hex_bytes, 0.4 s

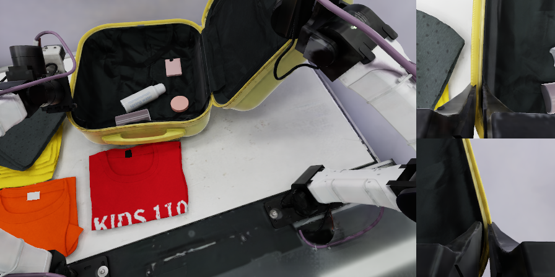R 200 260 489, 32 0 95, 54 -82 -19, 6. L -384 601 454, -12 74 67, 99 2 15, 10. Camera 719, -1 87 49, 100 1 0

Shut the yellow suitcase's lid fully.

A547D26A27C487B723FFF80E7F980C7EA80380DFFF
